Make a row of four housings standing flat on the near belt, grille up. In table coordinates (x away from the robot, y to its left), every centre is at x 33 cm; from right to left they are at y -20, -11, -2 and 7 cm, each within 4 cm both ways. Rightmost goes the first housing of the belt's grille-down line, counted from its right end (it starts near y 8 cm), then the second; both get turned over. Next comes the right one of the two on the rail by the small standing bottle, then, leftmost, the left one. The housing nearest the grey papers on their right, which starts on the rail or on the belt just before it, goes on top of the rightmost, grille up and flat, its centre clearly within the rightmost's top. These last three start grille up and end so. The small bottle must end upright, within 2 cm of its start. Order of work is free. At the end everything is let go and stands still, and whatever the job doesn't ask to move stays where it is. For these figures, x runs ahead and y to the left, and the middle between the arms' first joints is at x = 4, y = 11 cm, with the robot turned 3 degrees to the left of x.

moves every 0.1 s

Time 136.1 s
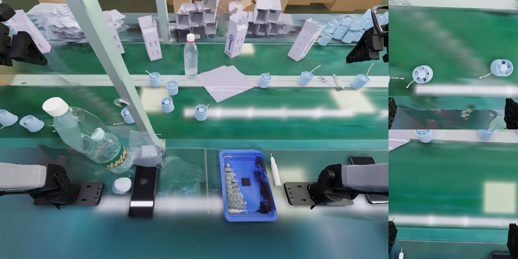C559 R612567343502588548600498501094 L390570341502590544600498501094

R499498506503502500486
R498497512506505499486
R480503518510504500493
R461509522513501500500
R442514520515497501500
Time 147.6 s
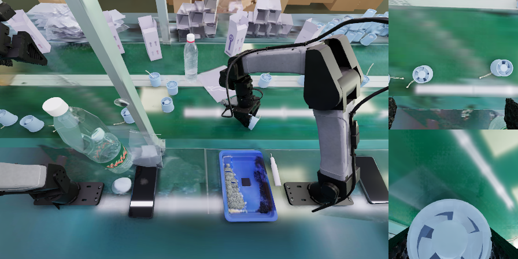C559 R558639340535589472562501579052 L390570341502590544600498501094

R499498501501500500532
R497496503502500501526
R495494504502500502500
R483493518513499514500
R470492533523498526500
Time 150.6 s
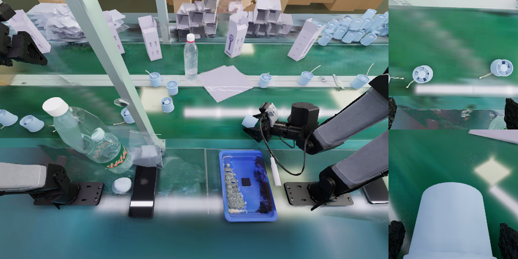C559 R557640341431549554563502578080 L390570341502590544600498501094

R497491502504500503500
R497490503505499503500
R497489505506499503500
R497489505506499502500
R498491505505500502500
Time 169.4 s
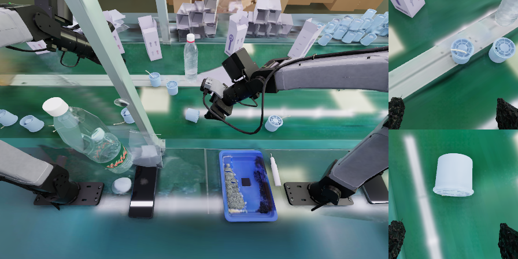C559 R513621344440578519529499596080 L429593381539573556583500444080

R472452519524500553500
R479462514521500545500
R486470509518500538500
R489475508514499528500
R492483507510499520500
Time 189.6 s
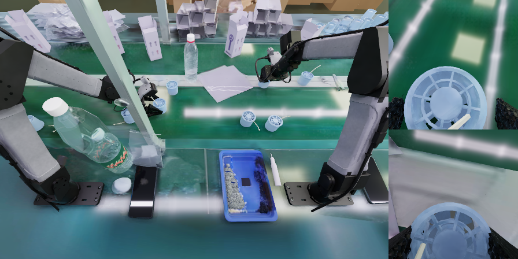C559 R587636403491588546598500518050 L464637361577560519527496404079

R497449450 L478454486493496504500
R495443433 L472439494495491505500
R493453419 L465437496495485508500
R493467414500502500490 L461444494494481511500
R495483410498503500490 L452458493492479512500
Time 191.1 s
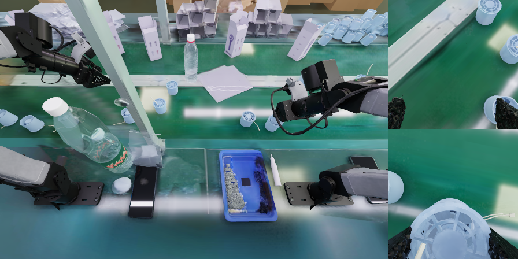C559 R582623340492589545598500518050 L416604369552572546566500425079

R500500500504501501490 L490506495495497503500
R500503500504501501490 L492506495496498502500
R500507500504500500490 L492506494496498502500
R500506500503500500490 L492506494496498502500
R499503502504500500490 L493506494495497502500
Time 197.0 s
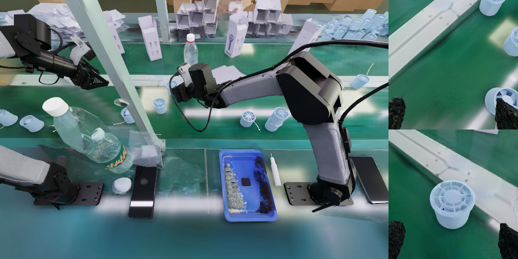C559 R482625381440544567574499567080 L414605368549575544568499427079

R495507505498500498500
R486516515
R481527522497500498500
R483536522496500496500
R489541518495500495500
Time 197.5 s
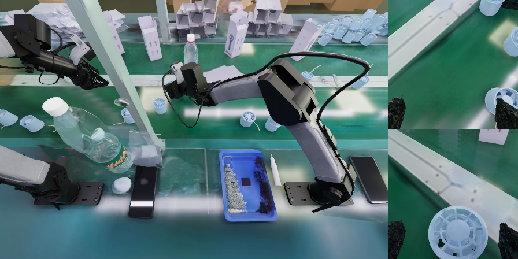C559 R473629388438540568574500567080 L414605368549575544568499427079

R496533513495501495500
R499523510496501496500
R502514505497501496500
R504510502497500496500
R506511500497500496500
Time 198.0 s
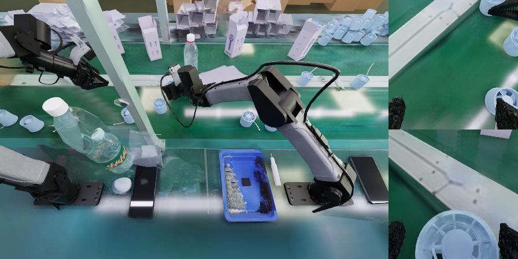C559 R470634392438540568574500567080 L414605368549575544568499427079

R507512499496500496500
R507512499496501496500
R507512500496501495500
R507511499497501496500
R505508500497501497500
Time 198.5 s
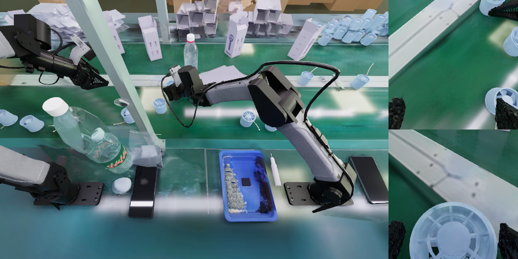C559 R472636392439543567574500567080 L414605368549575544568499427079

R503505500
R501503499
hold
hold
hold
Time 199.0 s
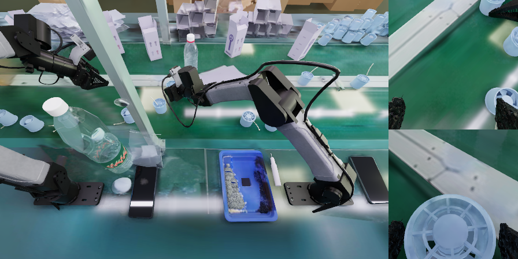C559 R472637391440545566574500567080 L414605368549575544568499427079

hold
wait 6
R499498500501500501460
R500498500501500501460
R500499501501500501460
R500499501501500500460
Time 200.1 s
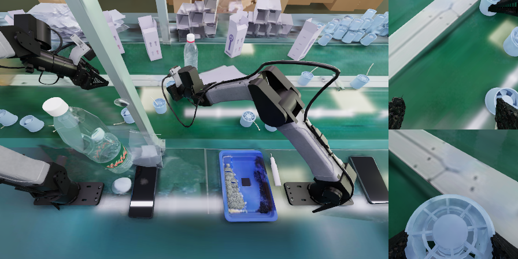C559 R472637391440545566574500567050 L414605368549575544568499427079

R500499500501500500460
R499499500501500501460
R501492501
R502485502502501503490
R521475495503510504490
R539466489503518504490
R558464474502526503490
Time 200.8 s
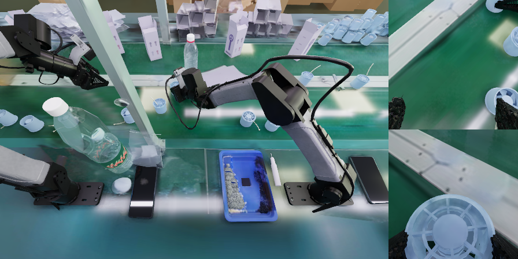C559 R480637389446546571579499561050 L414605368549575544568499427079

R565462465502530503490
R566462456503532504490
R566461454505533505490
R571464454506535505490
R577470454506536505490
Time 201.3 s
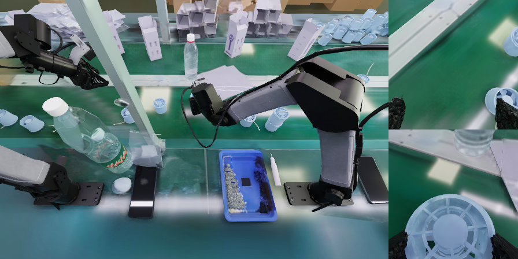C559 R505633369475549583595496531050 L414605368549575544568499427079

R583479452505538502490
R589489448504540499490
R585495449502539496490
R583498449502537493490
R568497459502532492490
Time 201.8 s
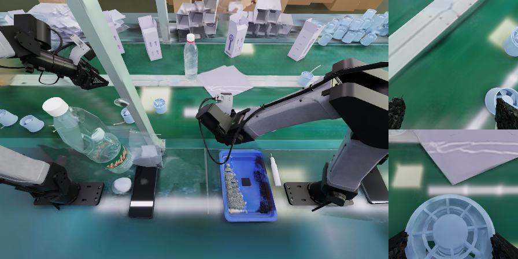C559 R528632350510549587600497491050 L414605368549575544568499427079

R557496466503528492490
R540496478504520494490
R525498486505513495490
R522507490504508493490
R523513490502505490490
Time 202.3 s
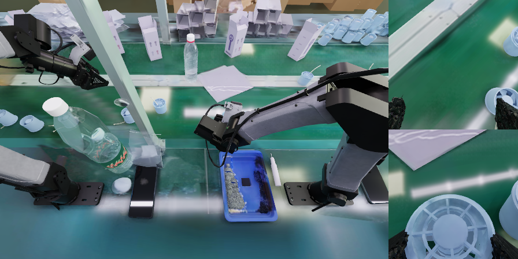C559 R535635344525549584596500472050 L414605368549575544568499427079

R521508492502503489490
R521504493502502488490
R520500493502501488490
R520499493502501489490
R519499493501501489490
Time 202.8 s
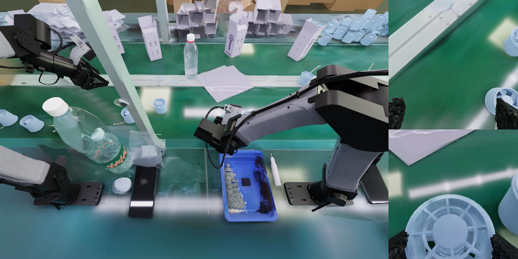C559 R536637344526548584596500471050 L414605368549575544568499427079

R520499494501501489490
R514499496503501493490
R508499498505501497490
R506499499504501498490
R506499499503501498490
R508499498503501497490
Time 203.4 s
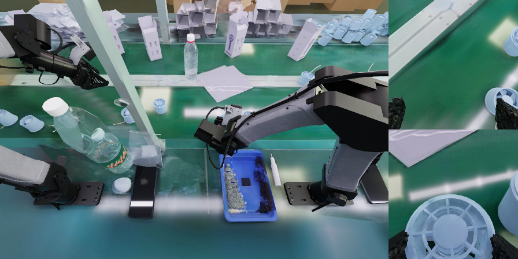C559 R536637344526547584595500470050 L414605368549575544568499427079

R508499497502501496490
R509499497502501496490
R509499497502501496490
R509499497501501496490
R506499498501500496490
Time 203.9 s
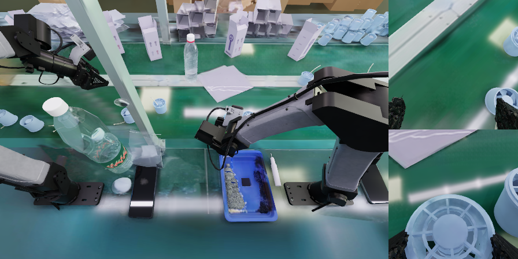C559 R537637344527545585595501469050 L414605368549575544568499427079

R504499499
R503499499
hold
hold
hold
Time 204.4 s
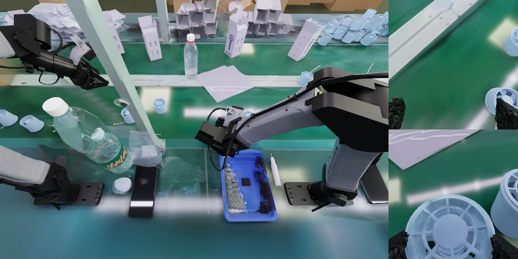C559 R538637344528544585595500469050 L414605368549575544568499427079

R500500500499500499531
R500499499499500499531
R508496495498501495526
R514493491496502492500
R511473485496502492500
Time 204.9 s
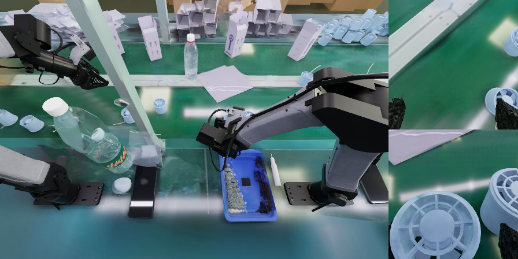C559 R541637342531544584595491469080 L414605368549575544568499427079

R505452481497501494500
R470434484497489504500
R442426490496479512500
R436436491493468513500
R438449491489460511500
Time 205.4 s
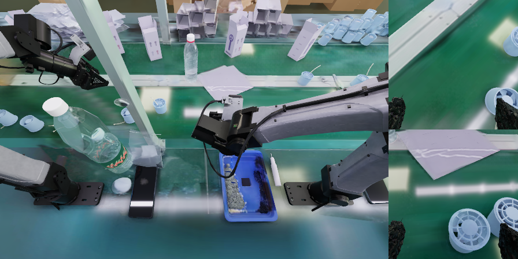C559 R529616336513548587599493489080 L414605368549575544568499427079

R436464494487455509500
R430474496488451507500
R421486503489451505500
R418492508490452504500
R413494514491453504500
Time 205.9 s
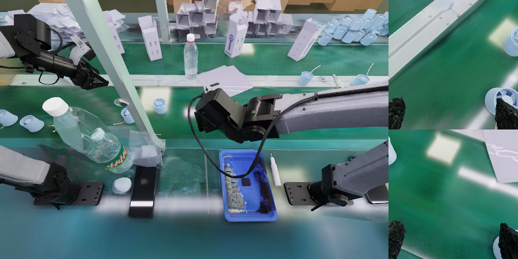C559 R510613336474564572592493539080 L414605368549575544568499427079

R407497517491454504500
R409502519491454503500
R414505520491455502500
R424507522492457501500
R434511523492459499500
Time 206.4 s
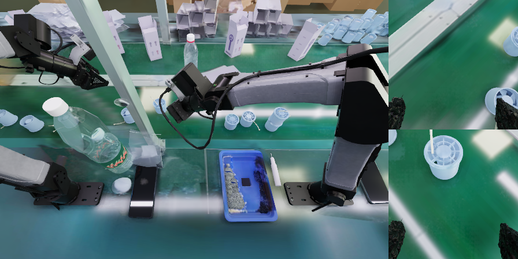C559 R482621347452575546565495576080 L414605368549575544568499427079

R448509525494464500500
R459506527495470501500
R472499522497478503500
R477493518499484506500
R484491507499489507500
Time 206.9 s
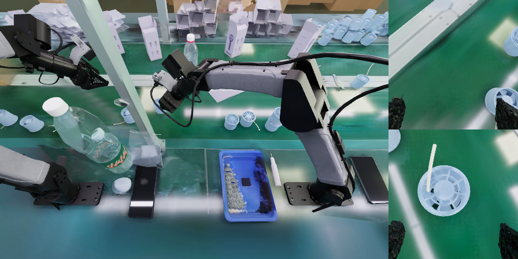C559 R472626359446579531545495589080 L414605368549575544568499427079

R485489502499491507500
R487489500498493507500
R486488501499494508500
R490492499497495506500
R493496497496495504500
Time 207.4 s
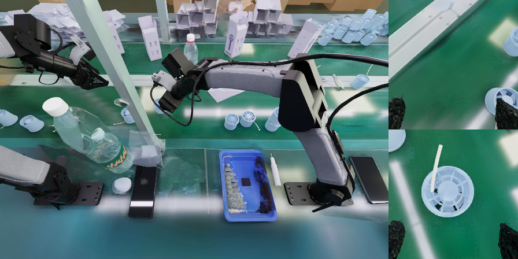C559 R471626358446579528542496591080 L414605368549575544568499427079

R494497498496496504500
R495497499497497504500
R494495501497497504500
R493495501498497505500
R493494502498497505500
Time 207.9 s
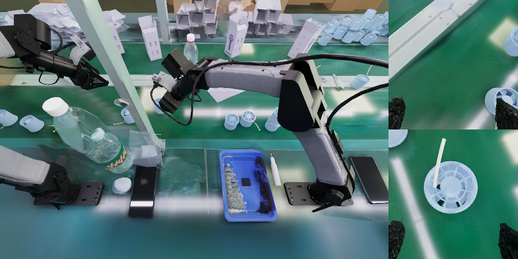C559 R472627357447580526541497591080 L414605368549575544568499427079

R492494502498497505500
R493494502499497505500
R494495501500498504500
R496496500
R496497500
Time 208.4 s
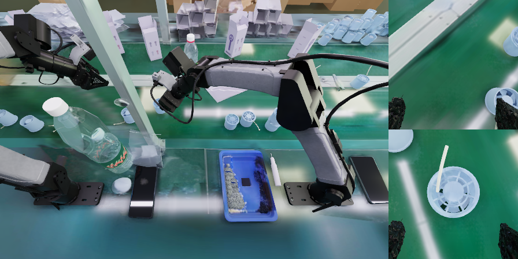C559 R471626357444579523539501592080 L414605368549575544568499427079

R497497501
R497497502
R498497502
R499498501
hold
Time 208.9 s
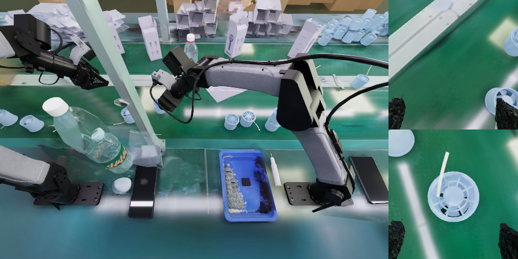C559 R470625358442578524539501592080 L414605368549575544568499427079

hold
hold
R501501499
R501502499
R502502499
R501502499
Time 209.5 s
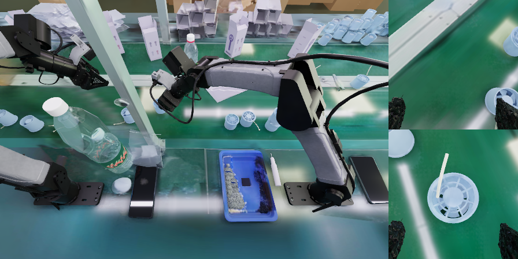C559 R470625358442578524539500592080 L414605368549575544568499427079

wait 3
R498500502
R496501503
R488511506
R481521510
R479528511
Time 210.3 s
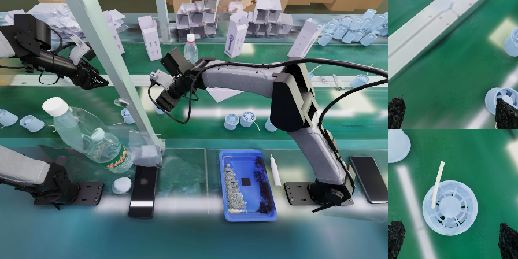C559 R467628360441577525539500592080 L414605368549575544568499427079

R482532508
R486523505
R487512503
R491504500
R495502498
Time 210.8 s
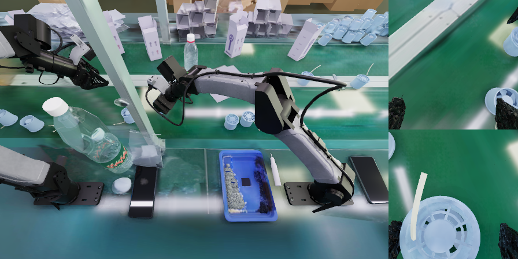C559 R462635363441577525539500592080 L414605368549575544568499427079

R498504496
R498505496498501498500
R498505496498501498500
R499505495498501498500
R501508495498501497500
R502507496498501497500
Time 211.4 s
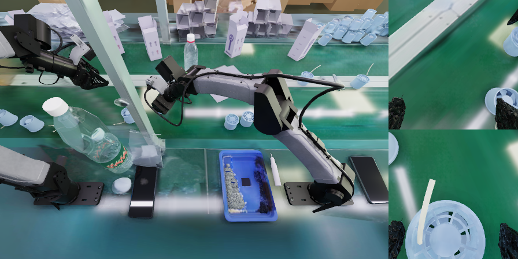C559 R461635362441577525538500592080 L414605368549575544568499427079

R502506498
R502502500
hold
R500497501
R500498501
R499498501
R499497501
R499498501
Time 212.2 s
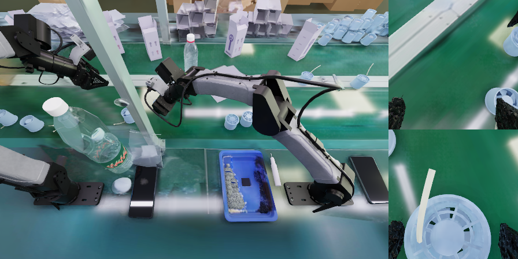C559 R462637362443579524539500592080 L414605368549575544568499427079

R500498501
hold
hold
R500499500500500500460
R500499500500500500460
R500499500500500501460
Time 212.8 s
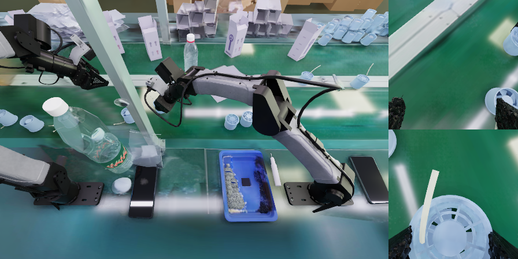C559 R462636362443578524539500592050 L414605368549575544568499427079

R500499501500500501460
R500499501500500501460
R500499501500500500460
R498492501501499502490
R497484502502498504490
R512473494503493504490
R528462486504488505490
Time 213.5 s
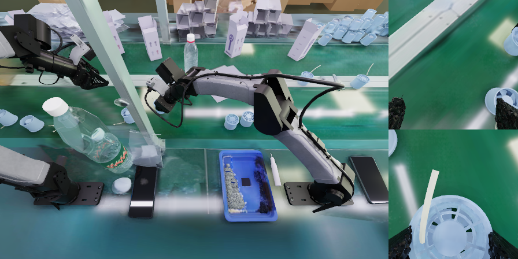C559 R462637362443578524539500592050 L414605368549575544568499427079

R552459473504484504490
R566457473504482505490
R570460474505480507490
R569463474506478509490
R563474475506479509490
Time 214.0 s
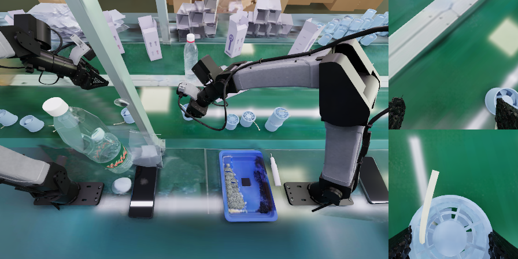C559 R497631348444582511523503597050 L414605368549575544568499427079

R558484475505479508490
R541493484505484509490
R528499491505488508490
R513503494505491508490
R504504495504493507490
